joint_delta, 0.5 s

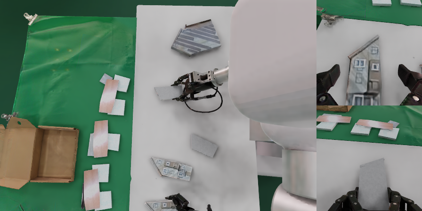R joints 0 34 -139 104 126 40 -8, 221 -143 26, 64 12 -76, 18 -98 -1, 62. L joints 27 -41 89 -101 -129 -11 -9, 216 390 44, 65 6 -76, 15 -99 5, 103. Camera 279 105 990, 2 -18 -98, -100 -9 0

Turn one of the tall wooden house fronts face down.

R507489499477491494506523 L487487523511525472490501
